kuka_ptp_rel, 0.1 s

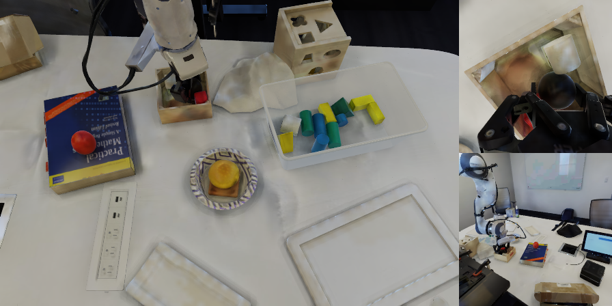R joints -9 47 7 -132 -27 173 -50, 431 37 29, -10 4 -99, -94 33 11, 61. Camera 986 145 749, -46 -1 -89, -1 100 -1

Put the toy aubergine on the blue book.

PTP_REL {A1 -0.03, A2 -0.10, A3 0.03, A4 -0.06, A5 0.00, A6 -0.05, A7 -0.01}
GRIP(20.9)
